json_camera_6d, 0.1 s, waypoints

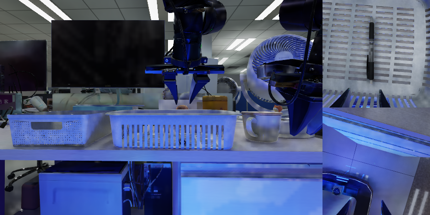R 225 33 285, -8 93 36, 97 0 23, 29. L 53 -19 429, -1 86 52, 100 1 1, 29. Camera 103, 0 -100 -2
{"right": {"position": [0.225, 0.033, 0.285], "rotation": [-0.213, -0.373, 0.903, 0.974, -0.002, 0.229], "gripper": 0.029}, "left": {"position": [0.053, -0.019, 0.429], "rotation": [-0.006, -0.516, 0.857, 1.000, 0.006, 0.010], "gripper": 0.029}}

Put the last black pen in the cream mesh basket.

{"right": {"position": [0.226, 0.034, 0.285], "rotation": [-0.214, -0.366, 0.906, 0.974, -0.004, 0.228], "gripper": 0.070}, "left": {"position": [0.054, -0.014, 0.432], "rotation": [0.002, -0.513, 0.859, 1.000, 0.010, 0.004], "gripper": 0.030}}
